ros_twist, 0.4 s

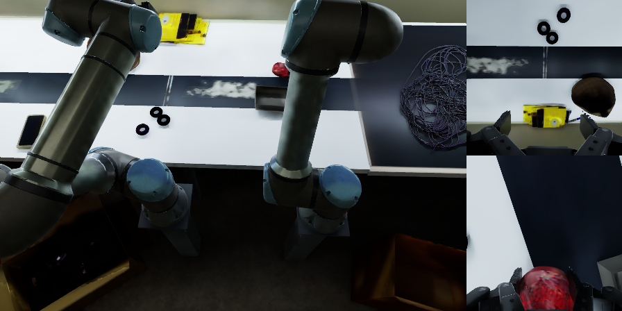R 586 -189 44, 0 0 -100, -95 31 0, 58. L 380 318 420, 48 1 -88, 1 100 2, 88. Camera -347 -1 976, 49 4 -87, 5 -100 -2

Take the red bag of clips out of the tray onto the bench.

right_twist: {linear: {x: -0.001, y: 0.001, z: -0.040}, angular: {x: 0.00, y: 0.00, z: 0.00}}
right_gripper: {position: 0.018}
left_twist: {linear: {x: 0.000, y: 0.000, z: 0.000}, angular: {x: 0.00, y: 0.00, z: 0.00}}
left_gripper: {position: 0.088}
